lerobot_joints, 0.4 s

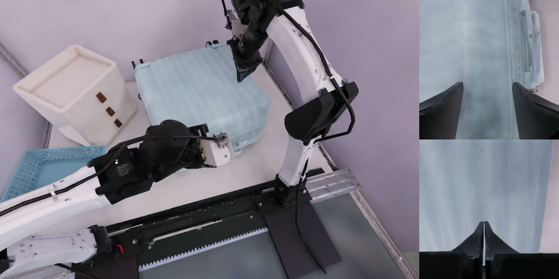R joints 11 105 128 -88 1 6, 353 -231 294, 42 8 -90, 11 -99 -3, 0. L joints -73 74 64 -19 -12 38, 165 -53 258, 45 -76 -47, -78 -8 -63, 52. Camera -116 3 720, 51 -15 -85, -27 -96 0
{"right_j1.pos": 11.3, "right_j2.pos": 105.0, "right_j3.pos": 127.6, "right_j4.pos": -87.7, "right_j5.pos": 0.7, "right_j6.pos": 5.6, "right_grip.pos": 0, "left_j1.pos": -72.9, "left_j2.pos": 74.3, "left_j3.pos": 64.2, "left_j4.pos": -19.0, "left_j5.pos": -12.1, "left_j6.pos": 37.6, "left_grip.pos": 61}

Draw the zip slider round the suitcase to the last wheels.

{"right_j1.pos": 8.9, "right_j2.pos": 104.1, "right_j3.pos": 119.7, "right_j4.pos": -86.0, "right_j5.pos": 0.5, "right_j6.pos": 0.0, "right_grip.pos": 0, "left_j1.pos": -84.1, "left_j2.pos": 73.4, "left_j3.pos": 35.2, "left_j4.pos": 14.9, "left_j5.pos": -22.5, "left_j6.pos": 64.1, "left_grip.pos": 66}
